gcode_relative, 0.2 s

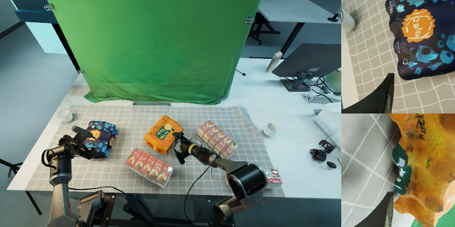R 330 -82 93, 65 53 -55, 32 47 82, 97. L 217 390 206, 54 24 -81, -25 -87 -43, 97. Camera -103 -32 890, 62 0 -78, 4 -100 3

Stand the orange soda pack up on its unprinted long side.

T1 G91 G1 X-0.5 Y0.3 Z-0.3 A-0.1 B0.0 C0.2 S96.9
T2 G91 G1 X0.0 Y0.0 Z0.0 A0.1 B0.0 C0.3 S97.3
